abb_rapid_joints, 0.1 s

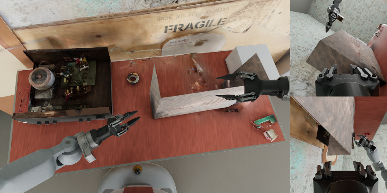R joints -106 -3 58 93 -109 -13 74, 403 -278 350, 15 93 -33, -99 12 -10, 60. L joints 64 -28 28 -111 26 -23 -26, 345 3 183, 46 -88 8, -46 -31 -83, 36. Camera 153 3 936, 34 -4 -94, -1 -100 4
T_ROB_R: MoveAbsJ [-105.6,-3.0,57.9,93.2,-108.9,-13.0,74.3], vmax, fine, tool0;
T_ROB_R: g_MoveTo 59.9;
T_ROB_L: MoveAbsJ [63.8,-27.5,28.0,-111.2,26.1,-22.7,-25.6], vmax, fine, tool0;
T_ROB_L: g_MoveTo 35.6;

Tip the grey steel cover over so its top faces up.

T_ROB_R: MoveAbsJ [-105.9,-11.1,58.3,91.9,-110.6,-12.0,75.6], vmax, fine, tool0;
T_ROB_R: g_MoveTo 59.8;
T_ROB_L: g_MoveTo 34.7;
